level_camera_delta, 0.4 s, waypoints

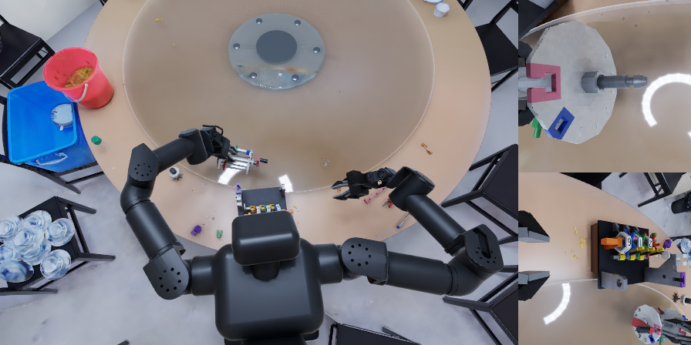R 292 1037 277, -64 76 -6, -9 0 100, 33. L -141 1128 473, 43 90 -7, 18 -1 98, 30. Camera 1258, -2 94 33, 100 2 0

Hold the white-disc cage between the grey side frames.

R500500500500500500501 L510523499500500501501
